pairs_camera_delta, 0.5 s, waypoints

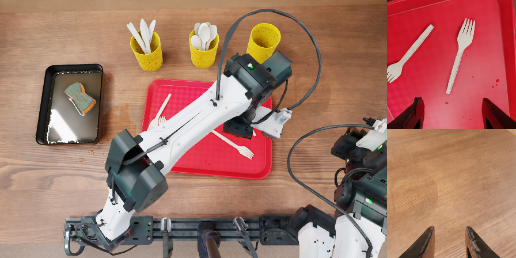R 409 8 651, 39 -58 71, 89 43 -13, 26. L 120 -8 666, 11 32 94, -31 91 -27, 51. Camera 790, -1 -29 -96

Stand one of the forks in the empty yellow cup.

R: position x=+0 y=+0 z=+0 rotation rx=+0.0 ry=-0.1 rz=+0.0 grip=-1 | L: position x=+28 y=+38 z=+22 rotation rx=+1.9 ry=-0.7 rz=+16.5 grip=+1
